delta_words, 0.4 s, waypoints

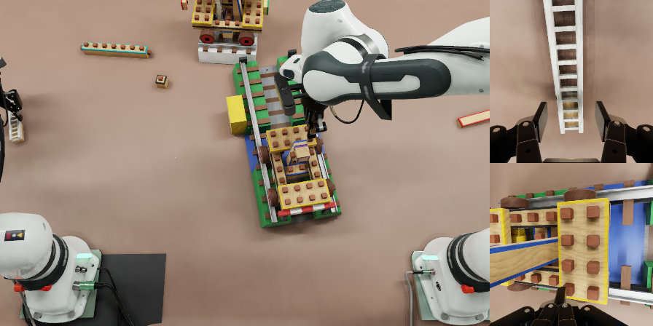R 170 866 406, 5 94 -33, -16 34 93, 0. L -735 991 517, 9 96 -28, 96 -1 28, 55. Camera 1035, -1 94 35, 100 1 0

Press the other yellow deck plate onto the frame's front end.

R right 6 down 26 near 6 tipnear 2 tipright 1 L right 0 open 1
